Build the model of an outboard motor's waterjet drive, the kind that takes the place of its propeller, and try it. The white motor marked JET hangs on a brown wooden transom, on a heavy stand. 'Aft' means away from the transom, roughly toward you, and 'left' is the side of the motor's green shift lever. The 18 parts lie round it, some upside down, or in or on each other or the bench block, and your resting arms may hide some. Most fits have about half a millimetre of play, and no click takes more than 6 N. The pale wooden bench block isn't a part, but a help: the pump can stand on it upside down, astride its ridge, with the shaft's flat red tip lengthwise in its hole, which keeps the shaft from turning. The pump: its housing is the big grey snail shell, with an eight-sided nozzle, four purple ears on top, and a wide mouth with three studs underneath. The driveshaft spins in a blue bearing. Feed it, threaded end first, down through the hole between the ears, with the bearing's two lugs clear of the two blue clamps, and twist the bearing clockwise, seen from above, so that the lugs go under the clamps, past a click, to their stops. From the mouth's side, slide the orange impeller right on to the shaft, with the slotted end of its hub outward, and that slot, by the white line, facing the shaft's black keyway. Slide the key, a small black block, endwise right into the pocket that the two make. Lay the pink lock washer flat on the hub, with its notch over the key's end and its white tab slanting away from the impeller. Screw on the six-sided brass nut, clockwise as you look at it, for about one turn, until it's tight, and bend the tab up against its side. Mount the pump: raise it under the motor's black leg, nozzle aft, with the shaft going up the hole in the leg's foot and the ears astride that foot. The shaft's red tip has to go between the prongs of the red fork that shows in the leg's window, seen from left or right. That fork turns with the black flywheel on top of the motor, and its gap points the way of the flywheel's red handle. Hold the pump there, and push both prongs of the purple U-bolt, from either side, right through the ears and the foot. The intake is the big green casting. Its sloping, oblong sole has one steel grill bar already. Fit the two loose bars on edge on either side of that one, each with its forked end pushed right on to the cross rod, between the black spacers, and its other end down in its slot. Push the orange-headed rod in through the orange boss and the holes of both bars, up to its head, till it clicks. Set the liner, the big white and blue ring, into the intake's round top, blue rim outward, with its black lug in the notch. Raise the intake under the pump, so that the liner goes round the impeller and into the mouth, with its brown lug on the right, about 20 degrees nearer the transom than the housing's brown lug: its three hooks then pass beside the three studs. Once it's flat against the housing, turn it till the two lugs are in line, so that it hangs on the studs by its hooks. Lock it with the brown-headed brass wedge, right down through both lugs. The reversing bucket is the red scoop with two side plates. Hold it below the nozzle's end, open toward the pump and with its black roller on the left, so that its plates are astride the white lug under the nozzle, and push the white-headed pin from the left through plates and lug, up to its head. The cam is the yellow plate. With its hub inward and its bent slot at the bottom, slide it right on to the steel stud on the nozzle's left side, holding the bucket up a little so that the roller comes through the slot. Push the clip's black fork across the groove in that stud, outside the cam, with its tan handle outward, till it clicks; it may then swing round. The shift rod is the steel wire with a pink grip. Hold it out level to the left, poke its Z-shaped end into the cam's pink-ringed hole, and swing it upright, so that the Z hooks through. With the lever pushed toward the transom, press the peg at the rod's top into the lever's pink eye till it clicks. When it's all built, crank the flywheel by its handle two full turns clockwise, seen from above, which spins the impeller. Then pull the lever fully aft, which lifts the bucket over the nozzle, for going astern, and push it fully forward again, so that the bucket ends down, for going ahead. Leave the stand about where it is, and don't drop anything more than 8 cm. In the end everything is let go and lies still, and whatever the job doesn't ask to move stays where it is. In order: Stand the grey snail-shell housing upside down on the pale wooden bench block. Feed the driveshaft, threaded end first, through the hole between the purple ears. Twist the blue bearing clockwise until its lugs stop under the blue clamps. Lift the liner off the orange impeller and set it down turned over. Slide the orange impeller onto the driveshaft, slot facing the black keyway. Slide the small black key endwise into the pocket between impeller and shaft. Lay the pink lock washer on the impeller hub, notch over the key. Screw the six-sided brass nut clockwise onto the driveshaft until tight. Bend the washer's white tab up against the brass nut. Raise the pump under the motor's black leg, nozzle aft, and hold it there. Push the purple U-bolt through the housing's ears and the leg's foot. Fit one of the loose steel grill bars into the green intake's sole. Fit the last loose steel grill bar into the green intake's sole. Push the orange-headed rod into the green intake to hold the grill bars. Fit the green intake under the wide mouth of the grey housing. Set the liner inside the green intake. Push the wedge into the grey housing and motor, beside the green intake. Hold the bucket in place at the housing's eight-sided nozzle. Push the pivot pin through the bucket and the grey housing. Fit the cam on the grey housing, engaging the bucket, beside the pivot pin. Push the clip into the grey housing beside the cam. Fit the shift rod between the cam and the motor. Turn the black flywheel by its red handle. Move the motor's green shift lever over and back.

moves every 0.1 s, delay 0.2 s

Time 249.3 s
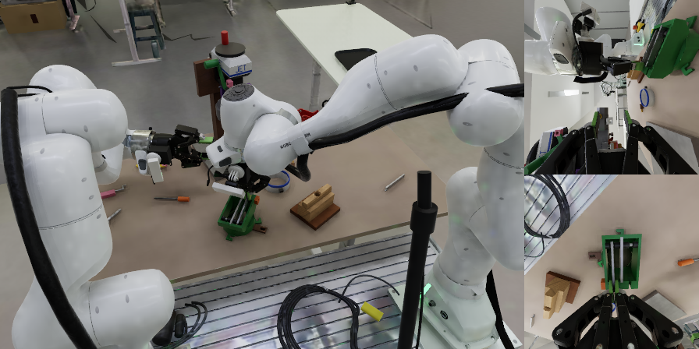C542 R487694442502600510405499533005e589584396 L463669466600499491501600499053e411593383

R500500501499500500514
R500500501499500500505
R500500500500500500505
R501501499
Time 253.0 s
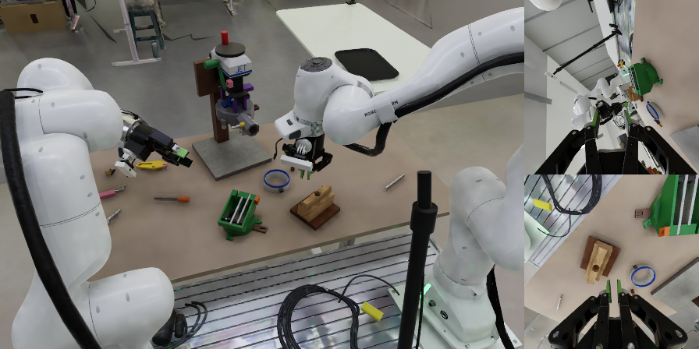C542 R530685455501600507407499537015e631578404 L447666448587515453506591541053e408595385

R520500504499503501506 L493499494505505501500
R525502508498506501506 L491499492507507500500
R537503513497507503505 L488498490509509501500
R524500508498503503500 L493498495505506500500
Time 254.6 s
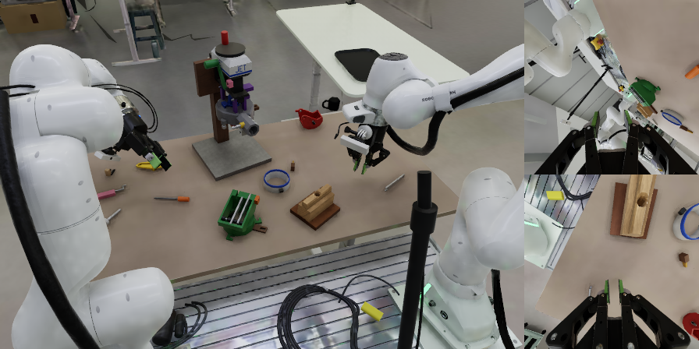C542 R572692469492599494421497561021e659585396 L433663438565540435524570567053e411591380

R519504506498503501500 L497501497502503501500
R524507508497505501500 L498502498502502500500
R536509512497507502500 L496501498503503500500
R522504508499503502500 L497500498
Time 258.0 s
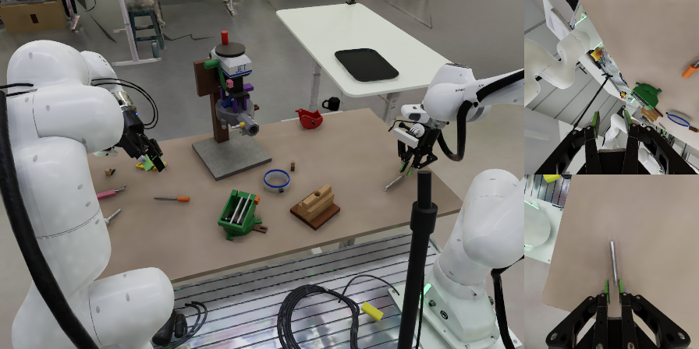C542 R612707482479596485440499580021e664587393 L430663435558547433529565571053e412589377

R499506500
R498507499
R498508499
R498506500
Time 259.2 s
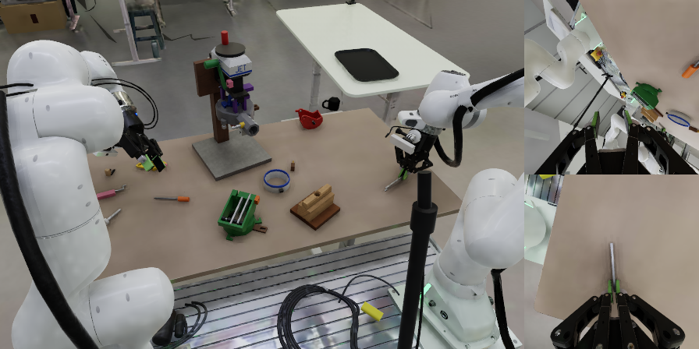C542 R611711482479596485440499580007e662587396 L430663435558547433529565571053e412589377

R501501500501500499495
R501501500501500500495
hold
hold
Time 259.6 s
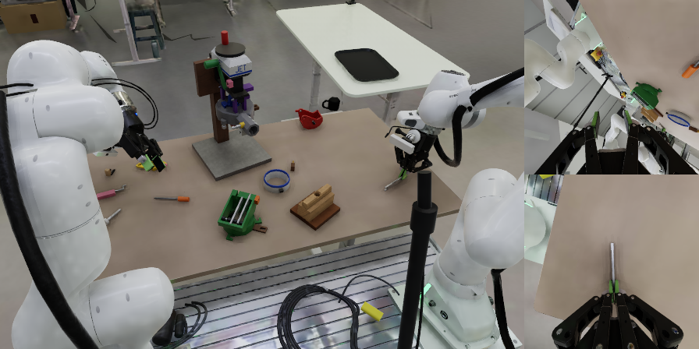C542 R610711482479597485440500580005e662586396 L430663435558547433529565571053e412589377

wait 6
R501497500 L503504502500499498500
R501494500 L505509504499497496500
R494484496 L511519508498494491500
R488476493500499499495 L514526511498492488500
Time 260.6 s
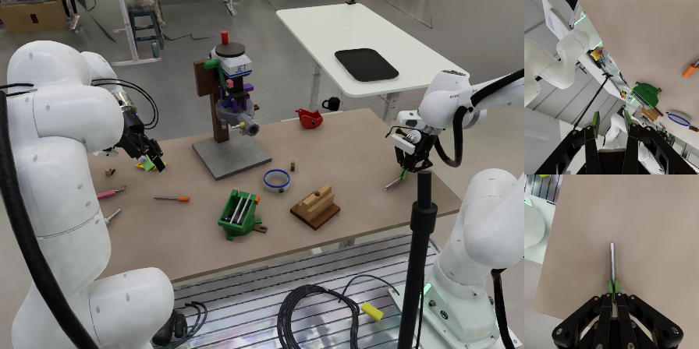C542 R611711482479597485439499580005e663587395 L430664436559546434530564571053e411590378

R480475488 L514526511498491488500
R476479485500498499495 L512521510498492490500
R476484486501498499495 L510514507499494492500
R475484487 L507511505499496494500
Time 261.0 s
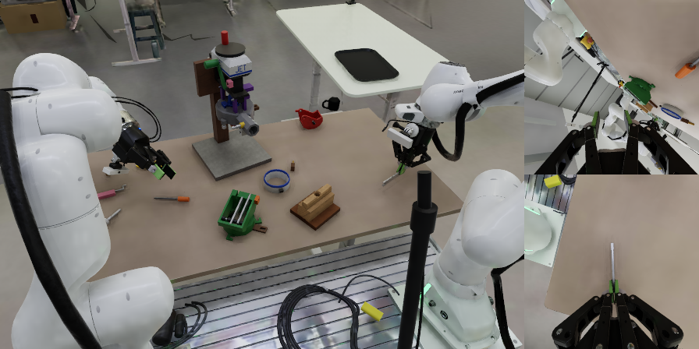C542 R605703479480597486438499578005e665588390 L435673440572533439532562572053e408594384

R473485485501498499495 L505508504499497496500
R470484484 L504506504500497497500
R469485485501498499495 L503503502
R470486486501497499495 L502501500
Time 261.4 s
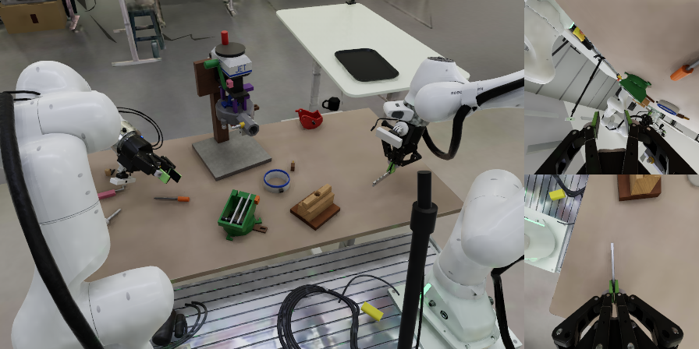C542 R594697473482598487436498576005e667589387 L438678442578526443533560573053e406597387

R469487485501497498495
R469487486501498498495
R468487487501497499495
R468487487501497499495
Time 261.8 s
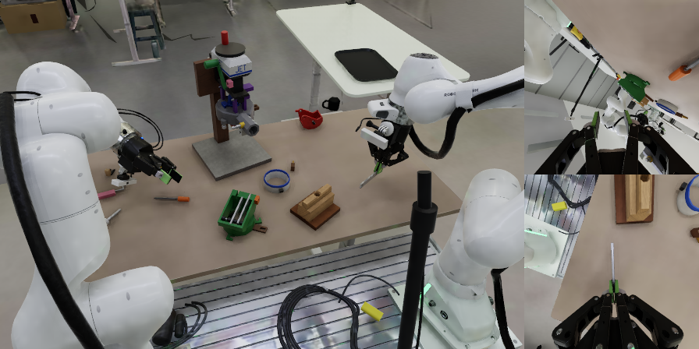C542 R582692467484598489432497574005e666589388 L438678442578526444533560573053e406598387

R467489488501497498495
R466490489502497498495
R466491489501497498495
R466491490501497498495
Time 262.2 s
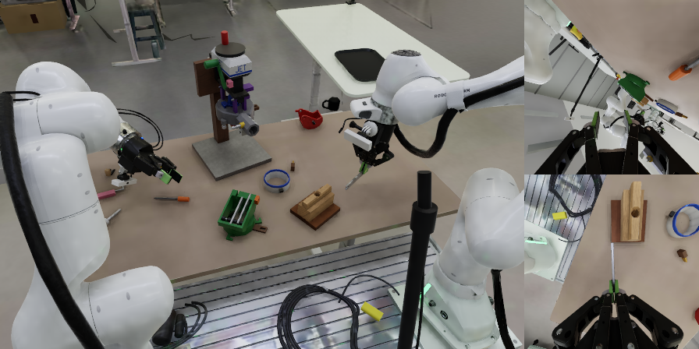C542 R569687462487599491429497570005e663587391 L438678442579526444533560573053e406597387

R466491490502496498495
R465491490502496498495
R465493490502497498495
R465493491501497498495
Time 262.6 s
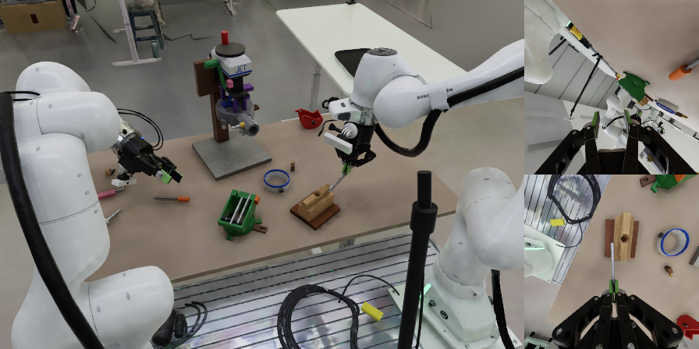C542 R556684458490599494425496566005e656583396 L438678442579526444533560573053e406597387

R464493491502497498495
R465493491502496498495
R465493491502496498495
R465494490501496498495
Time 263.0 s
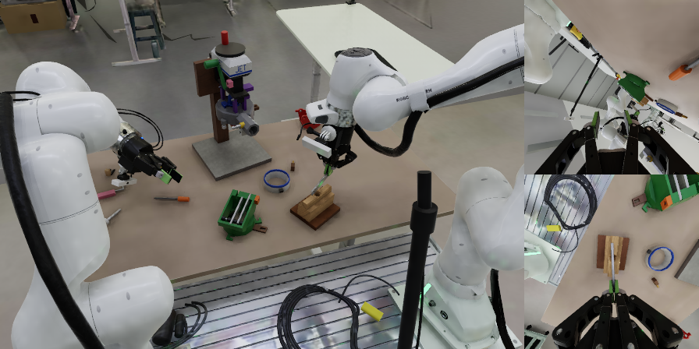C542 R542682454493600497421496561005e646580399 L438678442579526444533560573053e406597387

R464494491502496498495
R465494490502496498495
R465493490502497498495
R465494490501497498495
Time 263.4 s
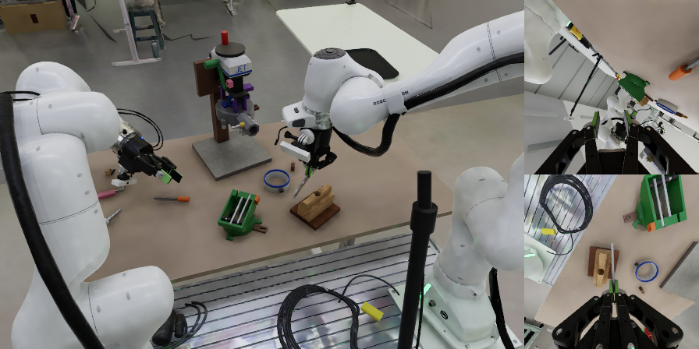C542 R528680451495600501417496556005e634578401 L438678442579526444533560573053e406597387

R464494491501496498495
R465495491502496497495
R465495491502496497495
R464496491502496497495
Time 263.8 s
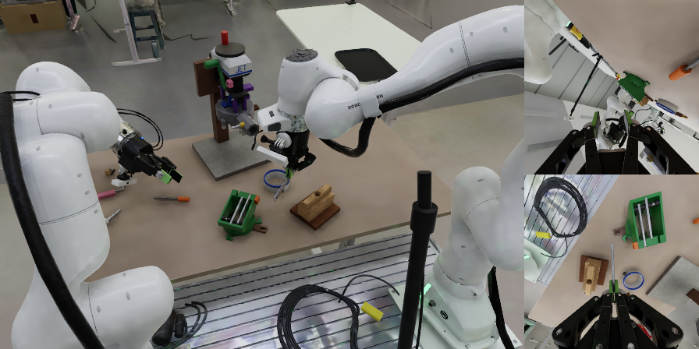C542 R514678447498600504414496551005e621577401 L438678442579526444533560573053e406597387

R464497492502495498495
R464500495502495497495
R464502496502495497495
R465503497502495497495
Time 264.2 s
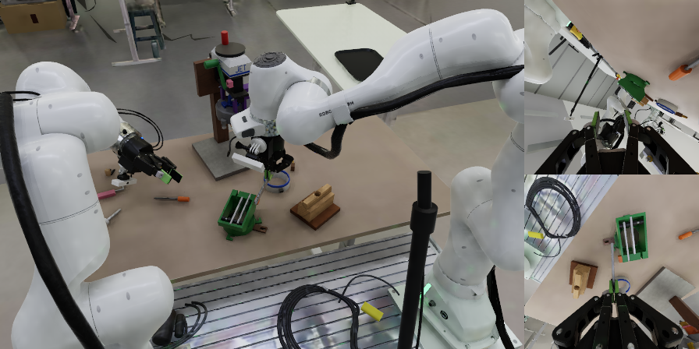C542 R500678445501600509411497545005e608578400 L438678442579526444533560573053e406597387

R471507499502495498495
R479508501501496498495
R483508503501497498495
R484506501501497499495
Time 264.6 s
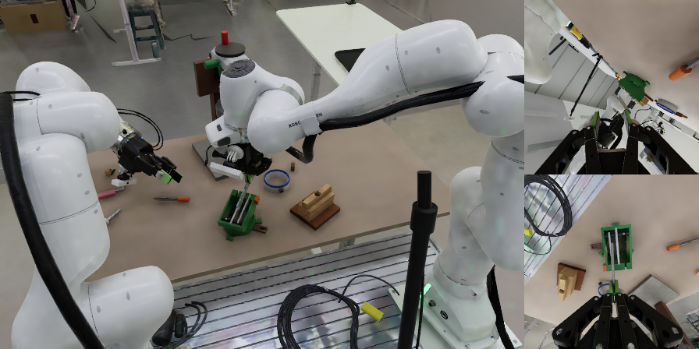C542 R487680445503599513408498538005e594582399 L438678442579526444533560573053e406597387

R488504500
R492502499
R494502500500499499495
R494504499
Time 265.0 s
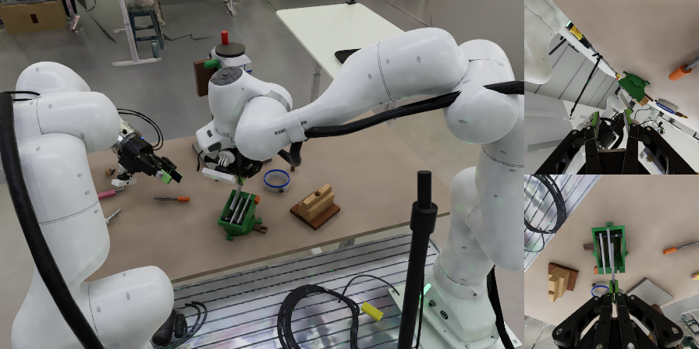C542 R482683446504599515406499535005e588585398 L438678442579526444533560573053e406597387

R494505500500498499495
R493504500
R494504501500499500495
R495503499
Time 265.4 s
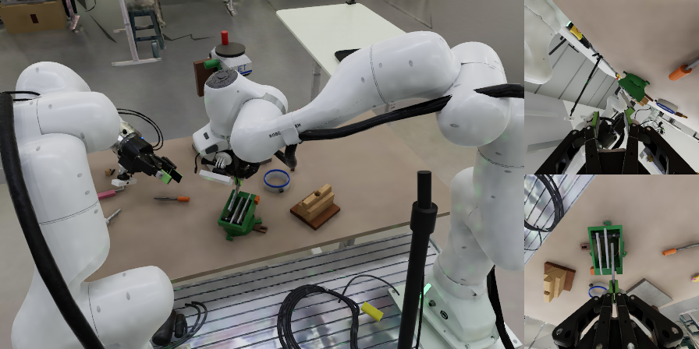C542 R481685447505599516406499533005e586586398 L438678442579526444533560573053e406597387

R496500497
R498498497
R499499497e501500505
R499500497
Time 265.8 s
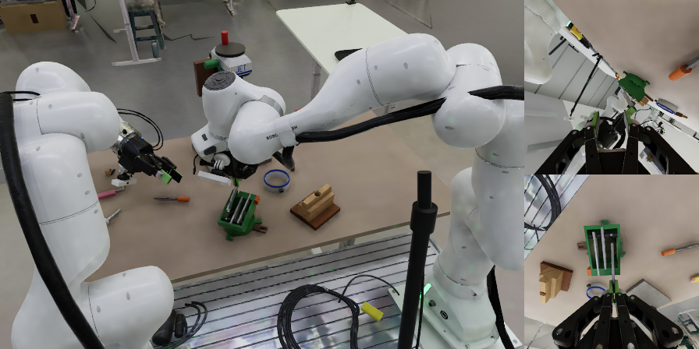C542 R479686448505598517406499533005e584586399 L438678442579526444533560573053e406597387

R499499498
R499498496
R499498496
R500499497
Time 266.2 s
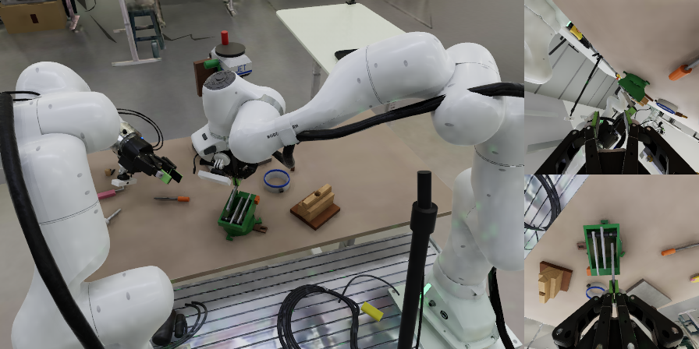C542 R479686448505599516406499533005e585586400 L438678442579526444533560573053e406597387

R500499497
R500499497
R499499497
R499499497
R499499497
R500499498
R500499498
R499499498
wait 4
R500501499
R500503499
R500506500499500499495
R499508499
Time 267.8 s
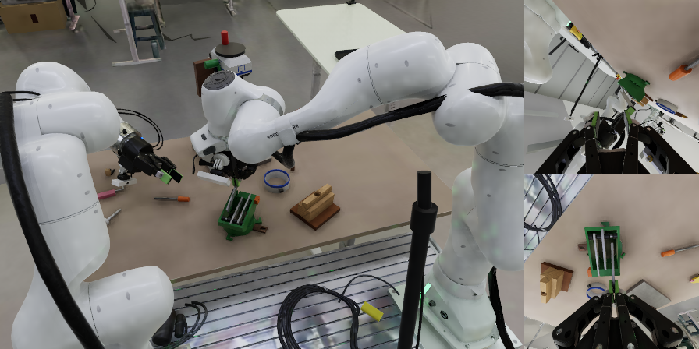C542 R479686447505599516406500533005e585587400 L438678442579526444533560573053e406597387

R499506500
R499505500
R499505499499499501495
R499506499
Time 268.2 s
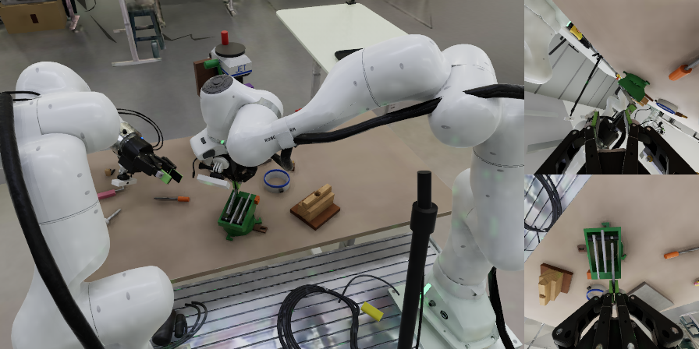C542 R479688447506599515406501533005e583587400 L438678442579526444533560573053e406597387

R499505499
R499503499499500500495
R499502499
hold
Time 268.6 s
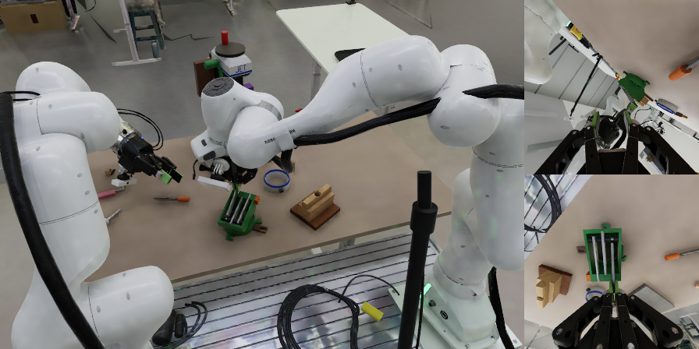C542 R479690447506599515405501532005e583587400 L438678442579526444533560573053e406597387

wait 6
R500501500
hold
R499502498499499500495
R499502497
R498503497
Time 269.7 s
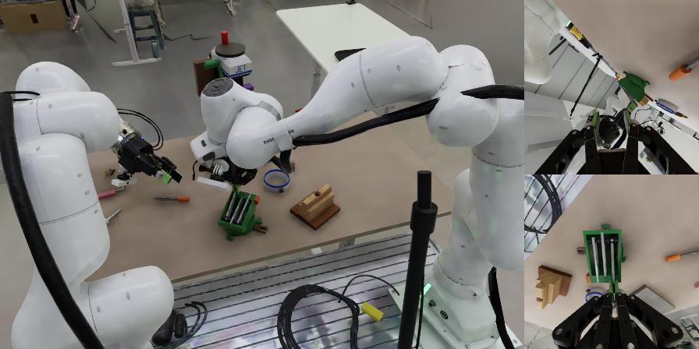C542 R479691446506599514405501532005e583588400 L438678442579526444533560573053e406597387

R498504497
R498504496
R498503495
R499503495
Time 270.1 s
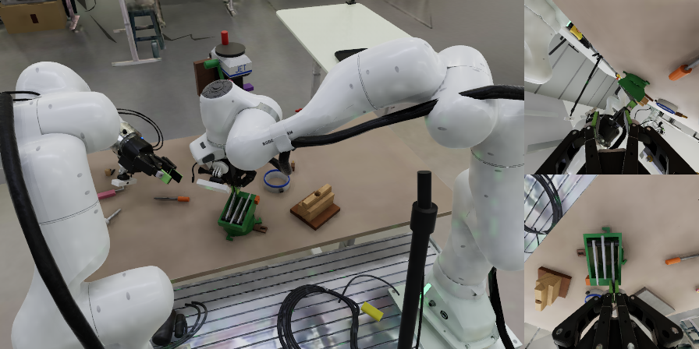C542 R478692445506599513405502531005e582588400 L438678442579526444533560573053e406597387

R499504495499501501495
R499503498
R500503500498500501495
R500502500
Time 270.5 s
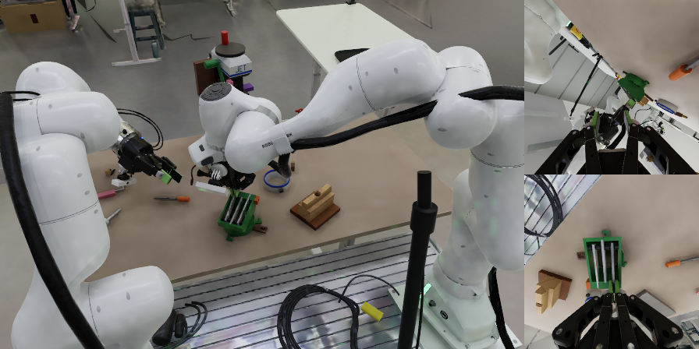C542 R478692443506599512405501532005e582588400 L438678442579526444533560573053e406597387

hold
hold
hold
R500501500500500501495
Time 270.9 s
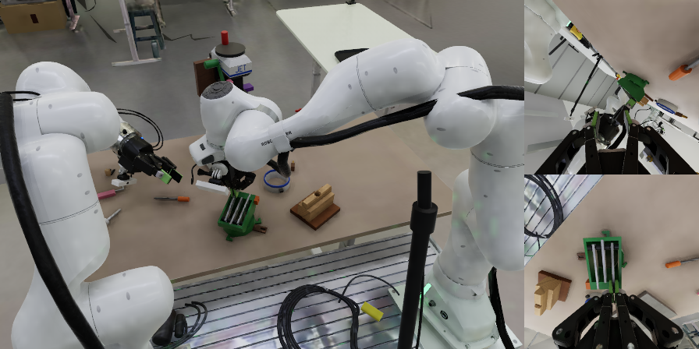C542 R478693443505599510405502532005e582588400 L438678442579526444533560573053e406597387

R500502499499499501495
R500502499497499501495
R500503499495500501495
R500502500495500501495
R500501500496500501495
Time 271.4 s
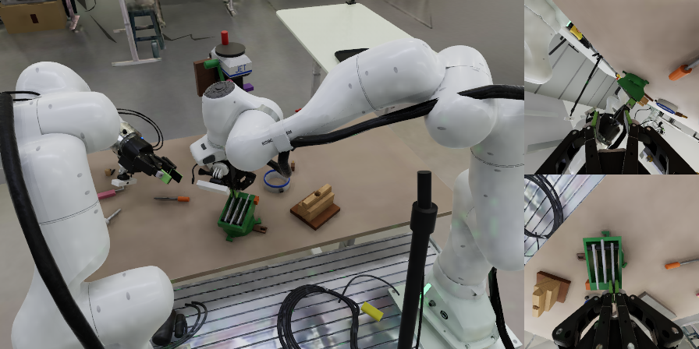C542 R478693443504600508405501531005e582588400 L438678442579526444533560573053e406597387

R500501500
hold
hold
hold
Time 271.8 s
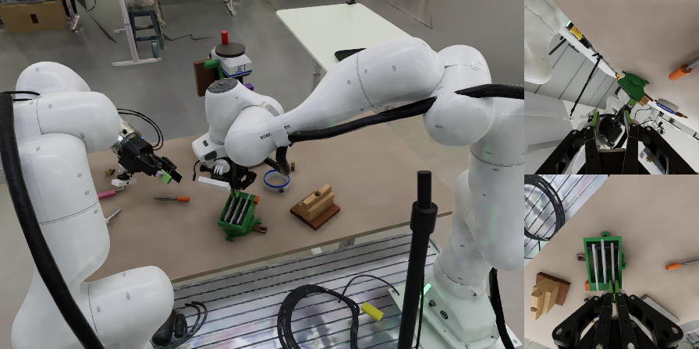C542 R478694444503600504405501531005e582588401 L438678442579526444533560573053e406597387

R500501499500500500514
R500501499500500500505
hold
hold
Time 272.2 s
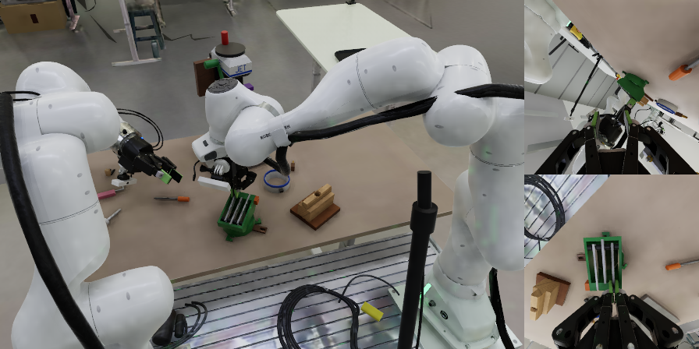C542 R478694443503600504405501531010e582588401 L438678442579526444533560573053e406597387

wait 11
R500496500
R500492500
R500484498 L499503502502500501500
R498475497 L499505503504500503500
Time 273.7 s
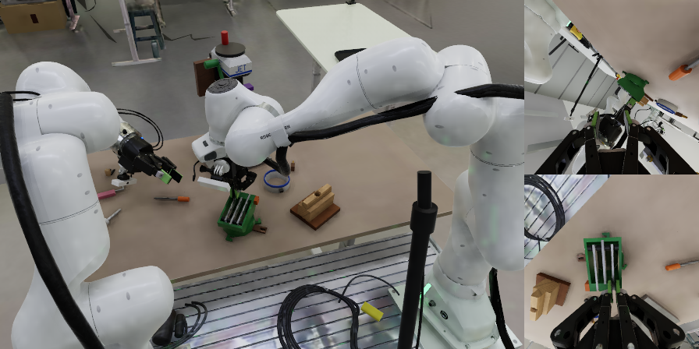C542 R478694443503600504405501531009e582588401 L438678442579526444533560573053e406597386

R498481486504500499539 L499511505509501508495
R498492478508500498539 L499514506512501511495
R497506469511499497540 L499515506513501511493
R497510469511500497540 L498514505512500510500
